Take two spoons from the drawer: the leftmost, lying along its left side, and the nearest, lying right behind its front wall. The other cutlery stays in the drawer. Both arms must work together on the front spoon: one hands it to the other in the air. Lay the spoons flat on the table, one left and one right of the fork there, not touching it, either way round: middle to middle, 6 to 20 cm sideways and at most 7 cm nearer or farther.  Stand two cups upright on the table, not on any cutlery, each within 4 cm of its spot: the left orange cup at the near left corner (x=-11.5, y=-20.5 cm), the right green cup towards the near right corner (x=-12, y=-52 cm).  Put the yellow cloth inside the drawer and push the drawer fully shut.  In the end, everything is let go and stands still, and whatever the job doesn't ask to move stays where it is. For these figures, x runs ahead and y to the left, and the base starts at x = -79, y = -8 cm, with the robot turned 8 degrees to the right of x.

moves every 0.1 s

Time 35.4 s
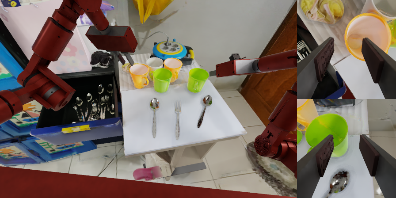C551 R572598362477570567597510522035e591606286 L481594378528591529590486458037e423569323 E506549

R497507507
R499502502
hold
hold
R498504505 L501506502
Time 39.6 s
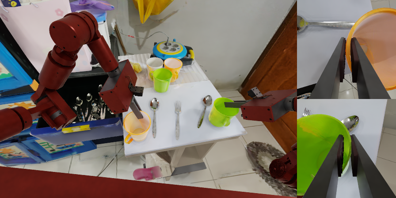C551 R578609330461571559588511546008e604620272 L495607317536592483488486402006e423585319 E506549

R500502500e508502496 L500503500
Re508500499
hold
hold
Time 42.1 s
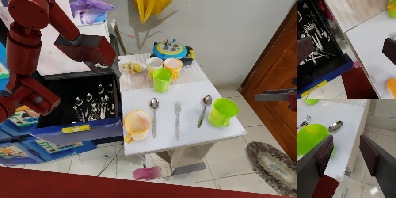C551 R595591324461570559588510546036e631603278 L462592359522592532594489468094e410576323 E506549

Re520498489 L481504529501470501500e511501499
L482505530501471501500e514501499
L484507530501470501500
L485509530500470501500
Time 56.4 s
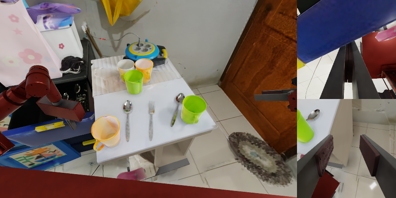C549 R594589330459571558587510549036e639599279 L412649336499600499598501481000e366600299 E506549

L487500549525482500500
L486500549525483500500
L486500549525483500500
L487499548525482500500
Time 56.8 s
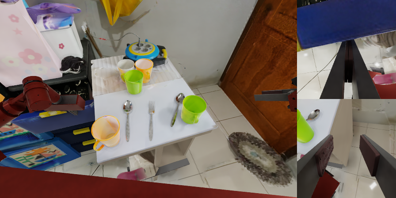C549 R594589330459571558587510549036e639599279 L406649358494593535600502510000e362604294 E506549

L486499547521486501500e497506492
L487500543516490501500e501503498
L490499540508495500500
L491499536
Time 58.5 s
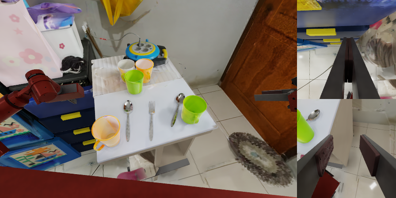C549 R594589330459571558587510549036e639599279 L402645370491591540598499522000e363601297 E506549

L505495482495500499500
L502498491
L501499498
hold
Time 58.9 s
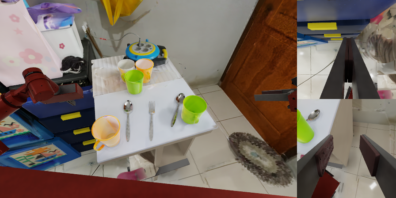C549 R594589330459571558587510549036e639599279 L402644367491592537597500523000e363600298 E506549

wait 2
L501498498500500499540
L501495498500500500540
L500494498500500500527
L500494498500500500507
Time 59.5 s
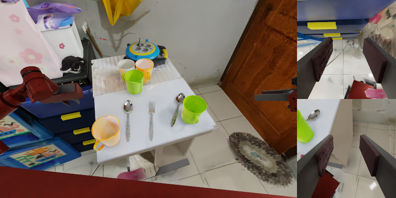C549 R594589330459571558587510549036e639599279 L403642366492592537597499522041e363600298 E506549

L500498499
hold
hold
hold
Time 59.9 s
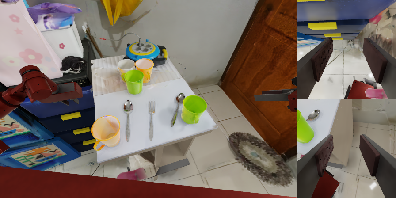C549 R594589330459571558587510549036e639599279 L403642366492592537597499523041e363600298 E506549

hold
hold
hold
hold
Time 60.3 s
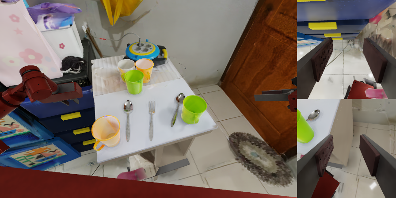C549 R594589330459571558587510549036e639599279 L403642366492592537597499523041e363600298 E506549

hold
hold
hold
hold
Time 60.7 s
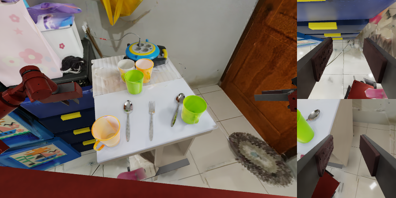C549 R594589330459571558587510549036e639599279 L403642366492592537597499523041e363600298 E506549

hold
hold
hold
hold
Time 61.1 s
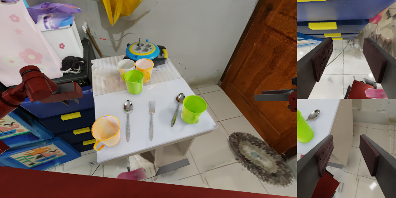C549 R594589330459571558587510549036e639599279 L403642366492592537597499523041e363600298 E506549

done
